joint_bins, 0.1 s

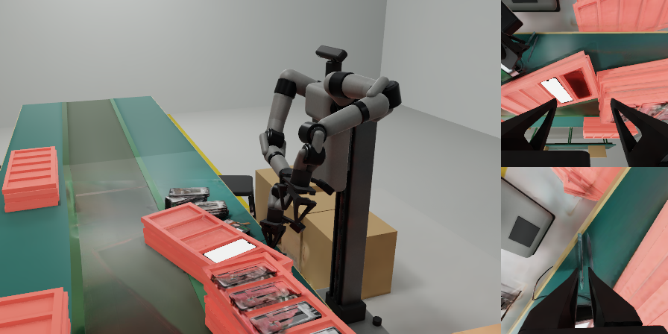R joints -21 -17 -81 -71 -62 42 -71, 336 254 23, 16 13 -98, 76 61 21, 15. L joints -50 92 -48 -99 -97 -59 8, 368 467 249, 25 0 -97, 2 100 1, 89. Camera 929 1630 860, -33 -88 -34, -94 35 0

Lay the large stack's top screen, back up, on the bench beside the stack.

118 131 128 112 128 135 115 45 128 128 128 128 128 128 128 252
